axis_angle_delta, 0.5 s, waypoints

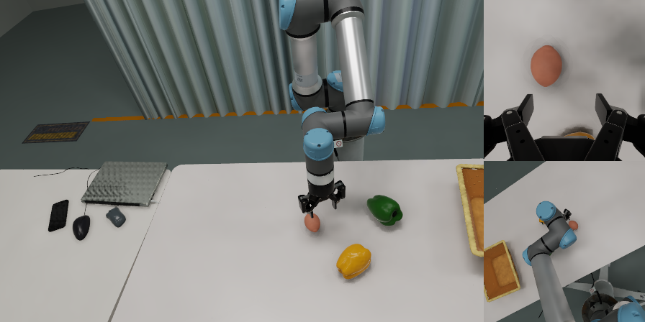R 511 215 103, 1 0 -100, -83 55 -1, 76. Camera 1063 597 1039, -44 -56 -70, -63 75 -20

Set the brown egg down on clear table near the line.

position: 1.5 -3.3 -2.5; rotation: 0.06 0.07 -1.00 8.3
